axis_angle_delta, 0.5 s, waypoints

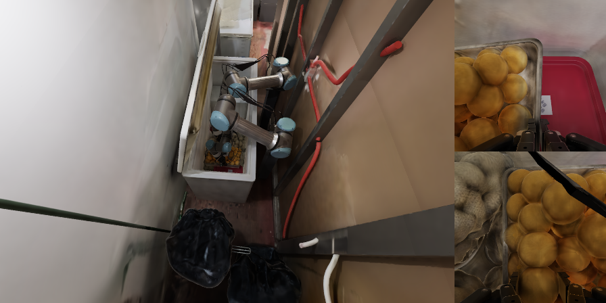R 427 171 222, -30 46 -84, 13 89 44, 51. L 392 368 296, -39 14 -91, 0 99 15, 8. Camera 330 1027 1851, 3 -45 -89, -100 -7 0

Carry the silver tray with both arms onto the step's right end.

right position: 0.8 -3.8 5.5; rotation: -0.97 -0.23 0.11 5.6; gripper: 1.0
left position: 0.4 -3.2 3.4; rotation: -0.99 -0.12 0.08 6.0; gripper: 0.0
